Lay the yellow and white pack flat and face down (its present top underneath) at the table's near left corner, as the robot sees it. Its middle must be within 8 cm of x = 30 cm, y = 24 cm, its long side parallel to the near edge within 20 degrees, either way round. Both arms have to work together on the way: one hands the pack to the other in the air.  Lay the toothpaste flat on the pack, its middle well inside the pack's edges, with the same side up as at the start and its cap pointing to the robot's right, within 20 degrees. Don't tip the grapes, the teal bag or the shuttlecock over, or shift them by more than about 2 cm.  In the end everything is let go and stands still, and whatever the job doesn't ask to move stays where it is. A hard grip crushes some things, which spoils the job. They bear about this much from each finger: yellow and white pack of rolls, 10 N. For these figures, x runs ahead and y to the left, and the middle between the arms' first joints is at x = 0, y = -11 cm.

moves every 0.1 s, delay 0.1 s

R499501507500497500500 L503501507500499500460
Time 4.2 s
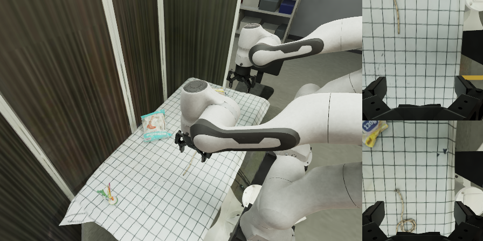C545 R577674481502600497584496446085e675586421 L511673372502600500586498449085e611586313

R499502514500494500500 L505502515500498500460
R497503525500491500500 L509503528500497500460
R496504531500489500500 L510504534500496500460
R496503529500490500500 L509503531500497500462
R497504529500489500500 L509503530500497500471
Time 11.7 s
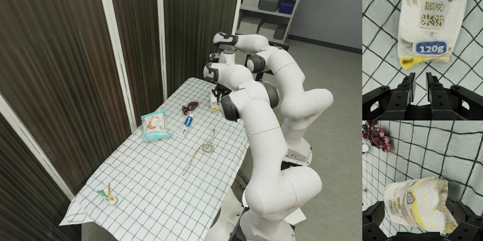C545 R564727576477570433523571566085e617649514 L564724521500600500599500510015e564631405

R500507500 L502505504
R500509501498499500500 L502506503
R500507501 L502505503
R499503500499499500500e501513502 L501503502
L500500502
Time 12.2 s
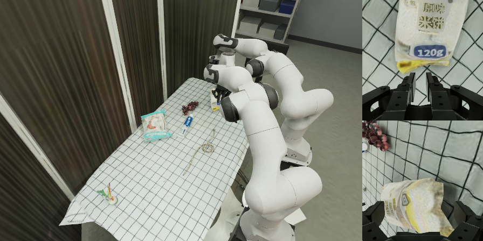C545 R563731576477568431521573565085e618655515 L565727523500600499599500511015e564634406

hold
hold
hold
hold
hold
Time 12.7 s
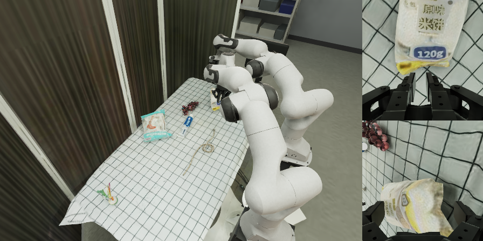C545 R564731576477568430521573565085e618656515 L565727523500600500599500511015e564634407

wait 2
R500501501 L501503499
L502505497500498500500
R500503500e500500500 L502507496
R501503500e500498500 L501506496500497500500
R500503501 L501504497
R500503501 L501505497501498500500
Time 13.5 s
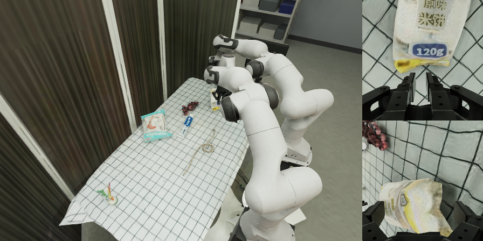C545 R564731576478568430521573565085e618657515 L566730521500600499599500514015e564633406

R499503500e498499499 L502506497501497500500
R500502500e498498499 L501506496
R499502501 L501505497500498500500
R500503501 L501505497
R500503500e499499500 L501505497500498500500
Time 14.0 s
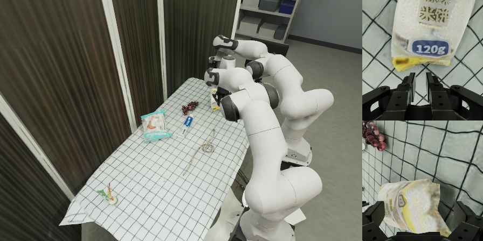C545 R564733576478568431521573565085e618659515 L566733520500600500598500518015e564632406

R500502500e499496500 L501505497500497500500
R499502501 L501505496
R500502501e498497499 L502505497500498500500
R500503500e498497499 L502506497
R500503500501500499500e498495499 L501506498501498500500
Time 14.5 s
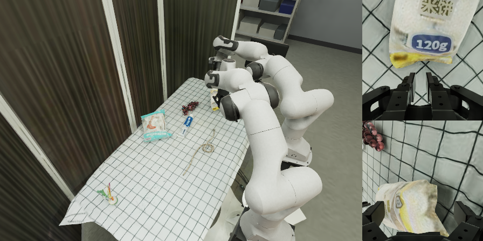C545 R564734576478568431522573565085e618660515 L567735518500600499598500522015e564632406

R499502500 L501506498
R499502500 L501506499
R500502500 L500505499500499500500
R501503501 L500506500
R500503501 L501507500500499500500
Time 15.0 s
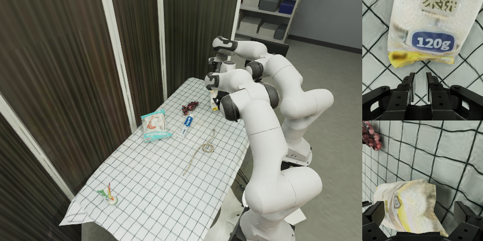C545 R564735576478569431522572565085e618659515 L567738517500600500597500523015e564632406

R499503501 L502508500
R499503501 L501506501500498500500
R499503501 L501507501
R500503501 L501507501
R500502500 L501506500
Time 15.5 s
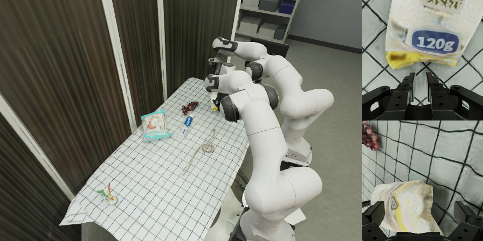C545 R564736577478569431522572566085e618660515 L567741517500600499597501525015e564634406

R500502500 L500506501
Re500505500 L500506500501499500500
L501507501
L501506500
L501504501
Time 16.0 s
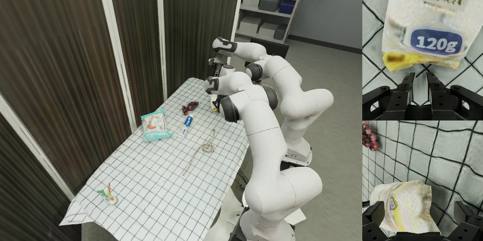C545 R564736576478569431522572566085e618661515 L567744517500600500597500525015e564634407

L501504501
L500505501
L500500500
hold
hold
hold
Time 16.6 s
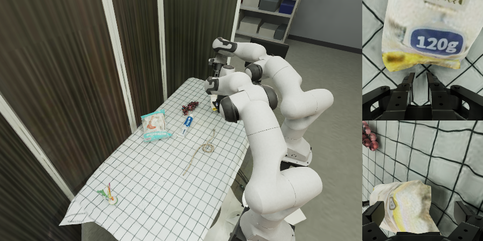C545 R564736577478569431522572566085e618661515 L567744517500600500597500525015e564635407

hold
R499501498
R499502497
R499502494
R499502492
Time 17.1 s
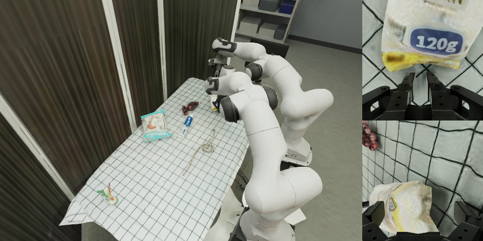C545 R563737575478569431522572566085e617659514 L567744517500600500597500526015e564634407

R500501490500498501500
R500501490499497501500
R500501491499497500500
R501501491500497500500
R501500490500497500500
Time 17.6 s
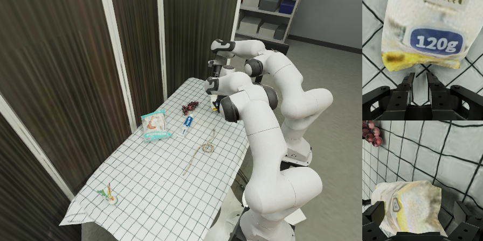C545 R563738571480568429518573566085e615652513 L567744517500600500597500526015e564634407

R501499490500497499500
R501500490500496499500
R501500490500496500500
R501500489500496500500
R501499488499497500500
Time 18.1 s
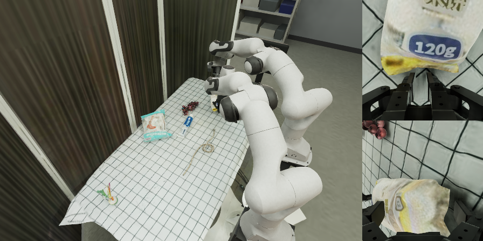C545 R563737567485568428514573567085e613647512 L567744517500600500597500526015e564634407

R501497488498496500500
R501495488497495501500
R502491492496495502500
R502490494495496502500
R502491496496497502500
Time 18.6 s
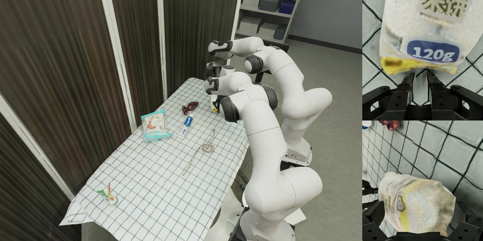C545 R564734562488563424507577563085e612646511 L567744517500600500597500526015e564634407

R502493495496496502500
R501491494497496502500
R501490495497496501500
R502491496497496502500
R503491495496495502500
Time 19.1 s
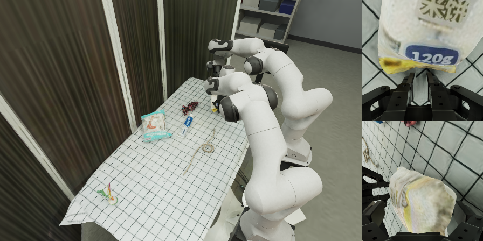C545 R565730560492559419499581559085e613650512 L567744517500600500597500526015e564634407

R502492495497496502500
R501492495497497502479
R501490495497497502479
R502492496497498501482
R501494498497499501492
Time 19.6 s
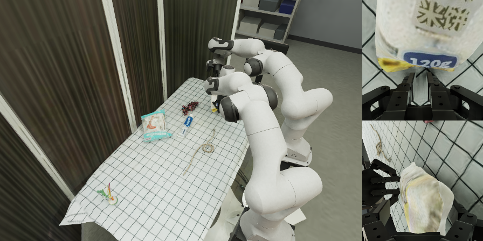C545 R566726558494555416494583555064e614652513 L567744517500600500597500526015e564634407

R500494498497500502500
R500492497497501502500
R500491497497501502500
R499492495497500502490
R499494495497500501490
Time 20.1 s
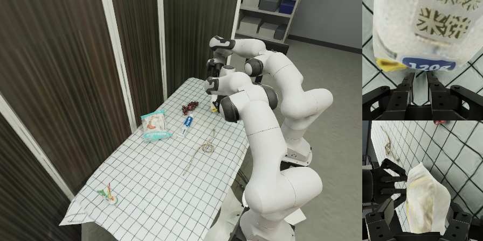C545 R566723557492550414491586551061e615652513 L567744517500600500597500526015e564635407

R499496494498501501493
R499497493e501483498
R499499494
R500500495
R500501497
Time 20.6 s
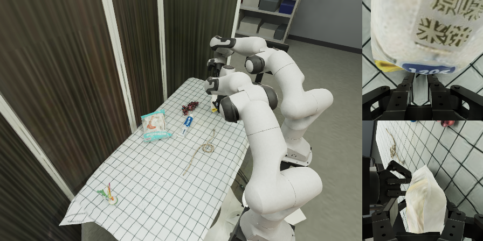C545 R565722554490548413491587549054e615649513 L567744517500600500597500526015e564635407

R500501498
hold
hold
R500501497
R500501496
R500502496
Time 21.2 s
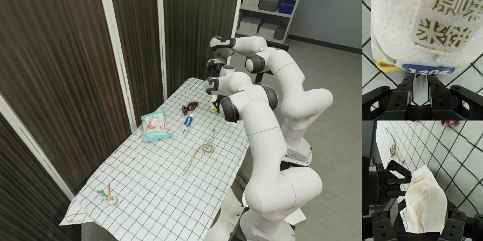C545 R565722553491548413491587549054e615647513 L567744517500600500597500526015e564634407

R499502496
R499503496
R499503495
R500500500
R500500500
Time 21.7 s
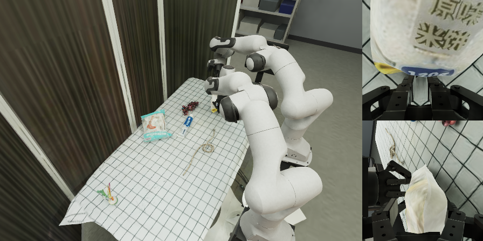C545 R565722553490549413491586550054e615645512 L567744517500600500597500526015e564634407

hold
hold
hold
R500500499500500500481
R500500499500500500481
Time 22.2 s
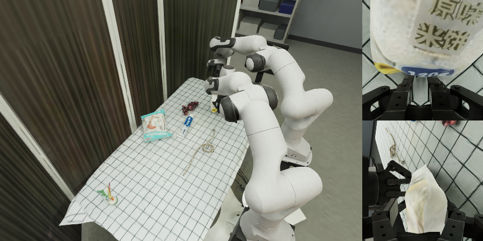C545 R565722553490549413491586550046e615645512 L567744517500600500597500526015e564634407

R500500498500500500484
R500500497499500500494
R500499496
R499499496
R499499496
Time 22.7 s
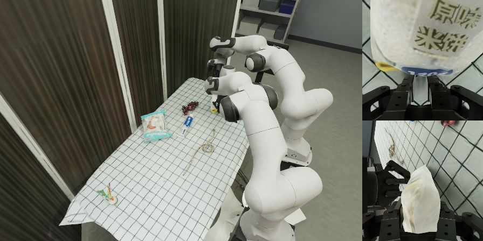C545 R565722553490549413491586550035e615645512 L567744516499600500597501526015e564634407

R499499496
R499499496
R499499496
R499500497
R499500497
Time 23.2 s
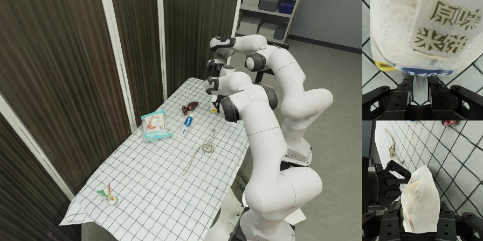C545 R565722553490549413491586550035e615643512 L567744516499600500597501526015e564631405

R499500497
R499500497
R499500497
R499500497
R499500497 L500493498
R499500497 L499485495
R499497496501501499500 L498473488502500500500
R499495496503502498500 L497466483503501500500
R500493497504502498500 L499470478
R500490494506503496500 L498474478503501499500
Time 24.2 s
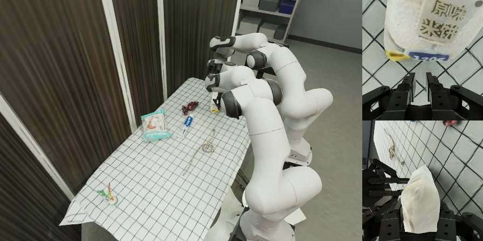C545 R565720551490551415494585552035e614637509 L566732511499600503597500525015e563621400

R501488492508505495500 L498474478505501499500
R501484490509506495500 L497472474507502499500
R502489493506503497500 L498481481504501499500
R502491491506504496500 L495486480504501499540
R501489490508506495500 L492488477505502500540
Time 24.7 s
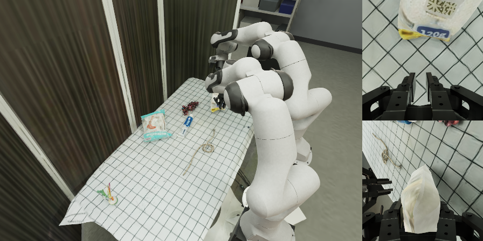C545 R565714547488563423506578563035e615616498 L564721500500599513598497522022e562603386

R500480484510507495500 L489482469506502500540
R499478481510507496500 L487483466506501500540
R501485480509507496500 L486489469506502499534
R501487478509508497500 L484494468506502499525
R500489486506505498500 L490495479504501499516
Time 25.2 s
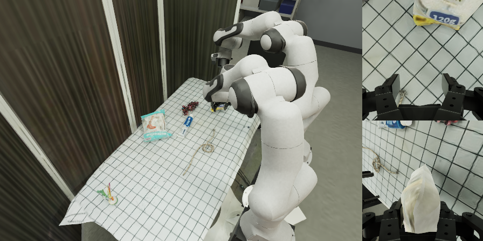C545 R565706538485574435519567572035e618600485 L556716486501597523598495519062e562594374

R499488485507505498500 L492492480504501500508
R499488483508507498500 L491492476505502500500
R499484475510508498500 L482491466506502500500
R500485481506506498500 L487494475504501500500
R498490485506506497500 L493494480504501499500
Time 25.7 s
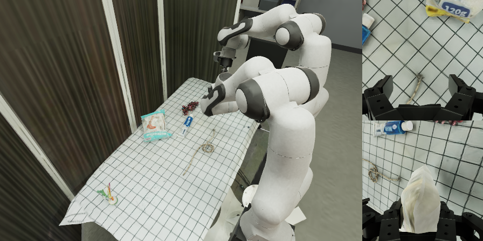C545 R564698528481582447529557577035e625588469 L549713473500595531598494517070e564587363

R494492483506507497500 L492493478505502499500
R491485471508508497500 L482492466506502500500
R495487479506505498500 L488494476504501500500
R495491483505506497500 L494493481504502499500
R491493480505508496500 L491492480505503499500
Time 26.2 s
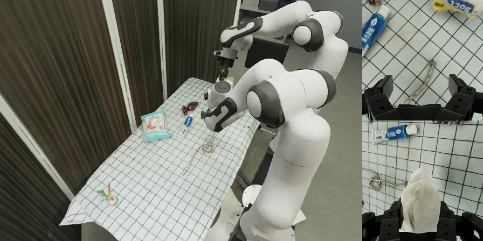C545 R561694519480588457541548577035e633582456 L544709464502592540599491514070e570583355

R491492482505505498500 L489495478504501500500
R492488479505505498500 L493495479504501500500
R498495492503504498500 L499495490503502499500
R492492482505505497500 L489494479504502500500
R488488475506508496500 L488493476505502499500
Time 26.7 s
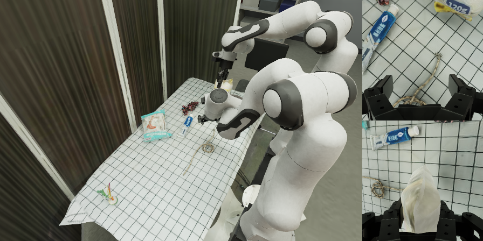C545 R557690509481592465551540576035e638580447 L538707453502589546599491511070e578581350

R487485469507509496500 L485491469507502499500
R492490480505506497500 L492494480505502499500
R493492483505506497500 L493494482505502500500
R491491481505508496500 L490494478505503500500
R486485469507508496500 L484491469507503499500
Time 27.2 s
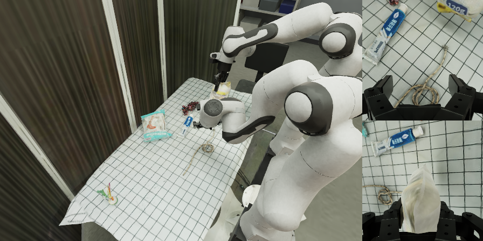C545 R551685496483596476563529572035e645579438 L530704440503584554599491508070e587580344

R492488479505505498500 L492493481505502499500
R493492484504506498500 L492494483505502499500
R490492482504509497500 L490493478505502500500
R483487470506509496500 L484490468507502499500
R490489479504506497500 L491493480505502499500
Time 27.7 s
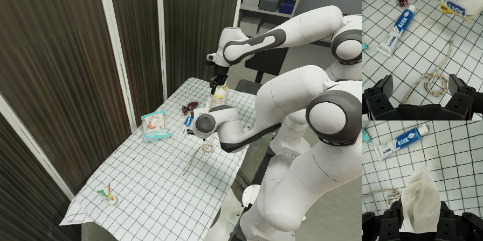C545 R545679482487598486573519565035e648579431 L523700426505579562599490505070e594580339

R491493484502507497500 L492494484505502500500
R487493482502510497500 L488493479506502500500
R479489470503510497500 L484491468507502499500
R486491480502506498500 L491494479505503499500
R489492485502507498500 L492493483504503500500
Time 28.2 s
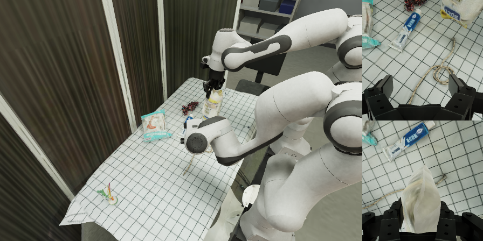C545 R538676470490599492583513554035e648579427 L516697414507572569599489501070e597580335

R486492482502510497500 L489492479505502500500
R479489469502511496500 L483490468507502500500
R486492481501507498500 L492494480505503499500
R487493486501507498500 L493494483505503499500
R485493481502510497500 L488493479505503500500
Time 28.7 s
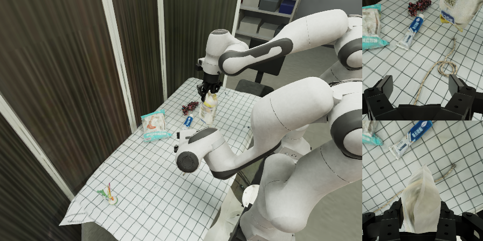C545 R532672459494600495592507539035e646580426 L510694402509566575599489497070e595580334

R478490469503511496500 L482491469507502500500
R485491481502507498500 L490494481505502499500
R487493485501508498500 L495493490506503499500
R485493481501511497500 L494491491508503500500
R480491471501511497500 L491490485510503500500
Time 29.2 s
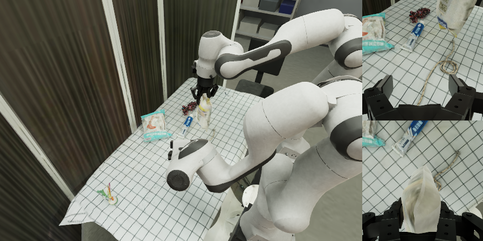C545 R525670448498600498597502525035e641579427 L505691393511557581599490494070e589579333

R481490472501514498500 L496491494513504500500
R483491475501516499500 L501489506515506499500
R487494482501510500500 L501492507511504499500
R487494481500512500500 L501491507512504500500
R487494482500515500500 L503488509515504500500
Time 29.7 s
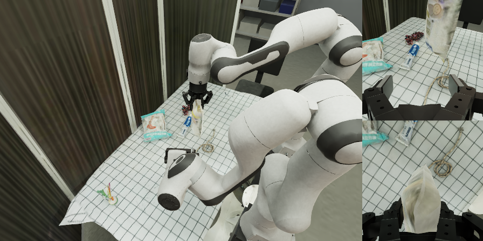C545 R517666434500600499600500498035e635580430 L504686394517536592598492485070e578579331

R487494481500510500500 L503492507512503500500
R490494485501509500500 L500495505509503500500
R492496490500510500500 L502490507510503500500
R490496487500508500500 L502491507510503500500
R492496489500506500500 L501495505508502500500
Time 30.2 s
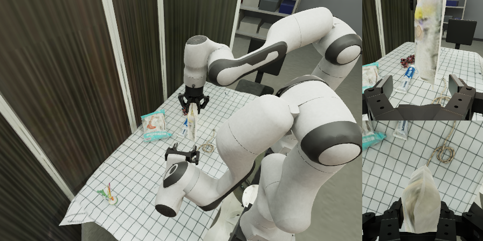C545 R512665426500600499598500482035e631580432 L505684396521521596598495480070e570579331

R495496494501504500500 L501494504506502500500
R496497495501504500500 L501493504507502500500
R496497495500504500500 L502493505508502500500
R494497494500504500500 L502492506510503500500
R495497495500503500500 L501494505508503500500
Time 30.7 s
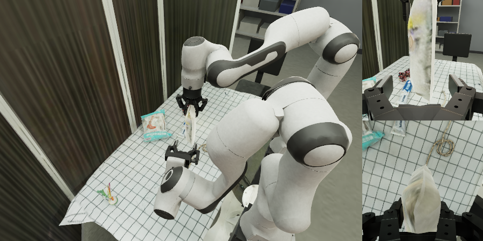C545 R511664423500600499597500475035e629580433 L506681398524509597597498476070e563581331

R497498497 L500493505508503500500
R498498499 L501493504507502500500
R499498501 L502495503505501500500
R499498501 L501497501
R499498501 L500497501
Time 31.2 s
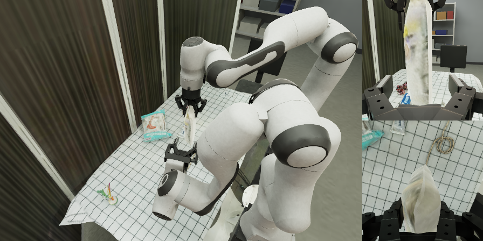C545 R510664422500600499597499474035e628581433 L506680399526500596596500474070e558582332

R499498501 L500497501
R499498500 L501497501
L501497501
L500498501
hold
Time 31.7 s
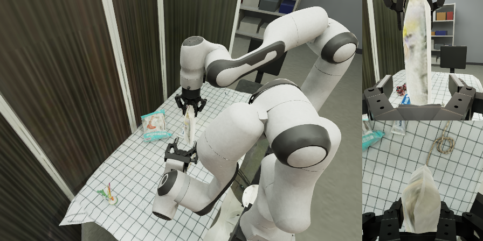C545 R510663422500600499596500474035e628581433 L506679399526500596596500474070e559582332

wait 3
L501496508500498500500
L502493517499495499500
L506494527499495500500
L507497528499497500500
L504500524
